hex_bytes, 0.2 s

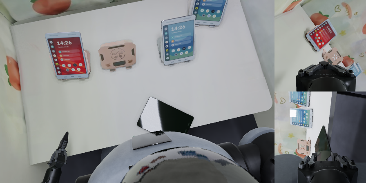R 199 964 -56, -41 31 86, 13 95 -28, 40. L -250 865 9, 16 34 93, 54 -82 21, 0. Camera 1005, 0 98 18, 100 0 0

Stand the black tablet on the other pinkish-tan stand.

79485783488D8278109B0800800800800800800FFF
